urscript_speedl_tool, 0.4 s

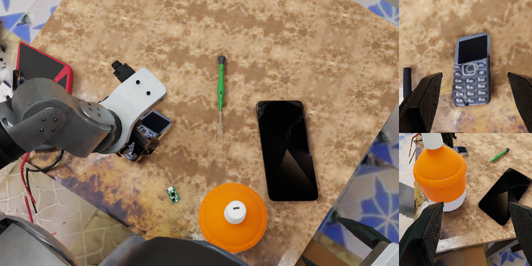R 153 610 38, -64 43 64, 71 2 70, 60. L -86 701 212, 28 92 27, 69 0 -72, 62. Camera 754, 0 96 28, 100 0 0

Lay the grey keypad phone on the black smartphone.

speedl(in_tool([0.000, 0.000, 0.000, 0.00, 0.00, 0.00]), a=5) # right
rq_move(70) # right
speedl(in_tool([-0.005, -0.002, 0.012, 0.00, 0.00, 0.00]), a=5) # left
rq_move(62) # left
